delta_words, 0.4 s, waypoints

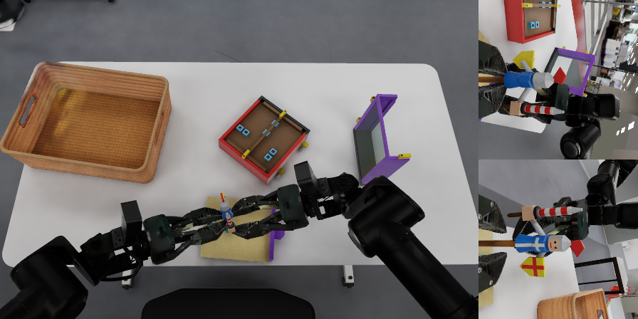R -2 758 167, -93 33 -16, -8 24 97, 26. L -20 737 168, 90 25 34, 40 -25 -88, 9. Camera 872, 2 92 39, 100 -2 0

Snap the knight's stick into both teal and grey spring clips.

R left 1 down 2 away 1 close 26 L right 0 tipaway 0 close 9
